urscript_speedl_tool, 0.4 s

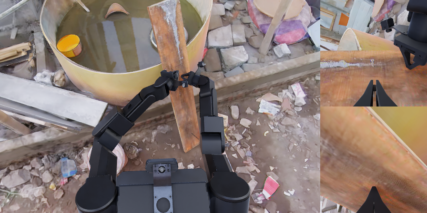R 118 1045 673, -67 48 57, 63 77 10, 0. L 73 908 609, 51 32 80, 20 86 -46, 3. Camera 1603, -1 91 42, 100 1 0

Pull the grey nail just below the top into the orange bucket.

speedl(in_tool([0.000, 0.000, 0.000, 0.00, 0.00, 0.00]), a=5) # right
rq_move(255) # right
speedl(in_tool([-0.009, 0.026, -0.046, -0.01, -0.07, 0.01]), a=5) # left
rq_move(255) # left
